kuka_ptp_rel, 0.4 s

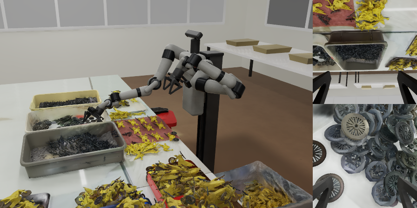R joints -21 -19 17 -58 -64 17 -38, 688 -110 33, 67 21 -71, 61 -71 36, 89. L joints 52 81 115 -139 22 -68 -90, 274 252 337, 56 2 -83, 0 100 2, 89. Camera 854 1709 825, -31 -89 -34, -94 33 0

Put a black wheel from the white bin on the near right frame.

R: PTP_REL {A1 0.36, A2 -0.10, A3 3.93, A4 0.90, A5 3.26, A6 -2.64, A7 7.74}
R: GRIP(90.0)
